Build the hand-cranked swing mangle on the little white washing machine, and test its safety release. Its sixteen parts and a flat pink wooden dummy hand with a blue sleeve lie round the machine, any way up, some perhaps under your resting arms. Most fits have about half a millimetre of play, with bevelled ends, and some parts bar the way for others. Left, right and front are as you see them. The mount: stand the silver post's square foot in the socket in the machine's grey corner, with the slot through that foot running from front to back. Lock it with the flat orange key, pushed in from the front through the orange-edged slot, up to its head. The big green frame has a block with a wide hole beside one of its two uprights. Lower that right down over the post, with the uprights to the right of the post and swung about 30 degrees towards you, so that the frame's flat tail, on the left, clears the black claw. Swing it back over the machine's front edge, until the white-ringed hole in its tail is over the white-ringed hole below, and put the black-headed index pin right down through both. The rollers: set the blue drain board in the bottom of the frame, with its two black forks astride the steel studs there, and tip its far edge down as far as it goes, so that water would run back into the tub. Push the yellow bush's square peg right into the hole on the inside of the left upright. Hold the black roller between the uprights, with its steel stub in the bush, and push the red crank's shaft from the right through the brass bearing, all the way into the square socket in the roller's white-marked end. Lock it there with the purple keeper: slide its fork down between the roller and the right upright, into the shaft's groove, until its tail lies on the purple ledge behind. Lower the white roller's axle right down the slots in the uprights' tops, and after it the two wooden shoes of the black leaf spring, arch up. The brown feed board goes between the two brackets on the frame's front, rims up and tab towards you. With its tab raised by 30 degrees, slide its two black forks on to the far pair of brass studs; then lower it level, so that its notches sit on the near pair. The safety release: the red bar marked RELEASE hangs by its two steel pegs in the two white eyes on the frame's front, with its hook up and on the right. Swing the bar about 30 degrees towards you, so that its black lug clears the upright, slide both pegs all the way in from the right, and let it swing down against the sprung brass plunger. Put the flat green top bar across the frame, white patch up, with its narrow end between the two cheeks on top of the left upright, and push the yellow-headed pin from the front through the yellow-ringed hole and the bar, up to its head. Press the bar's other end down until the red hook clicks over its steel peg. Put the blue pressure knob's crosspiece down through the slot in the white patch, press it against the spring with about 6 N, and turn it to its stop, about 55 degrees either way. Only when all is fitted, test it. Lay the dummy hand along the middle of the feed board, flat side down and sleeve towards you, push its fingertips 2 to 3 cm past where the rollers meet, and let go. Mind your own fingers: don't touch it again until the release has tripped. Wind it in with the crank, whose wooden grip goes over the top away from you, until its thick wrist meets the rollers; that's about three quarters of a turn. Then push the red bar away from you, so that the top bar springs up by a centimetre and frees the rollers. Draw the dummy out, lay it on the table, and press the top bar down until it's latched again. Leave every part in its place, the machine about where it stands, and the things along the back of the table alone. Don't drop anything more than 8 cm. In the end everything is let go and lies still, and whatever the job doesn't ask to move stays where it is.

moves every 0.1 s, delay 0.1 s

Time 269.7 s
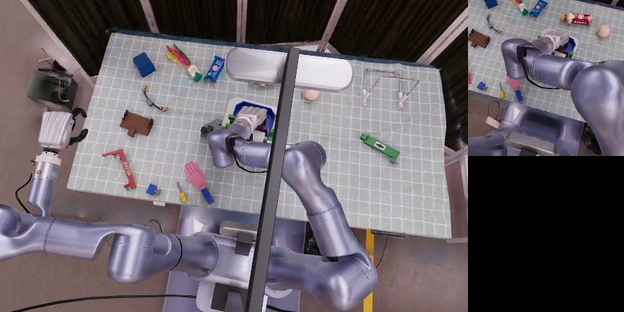C573 R511749343466593484524525594035e537656294 L391723339548576543505448585033e389656260

hold
R500501499500500501516
R500501499500500501516
R500501499500500500511
hold
hold
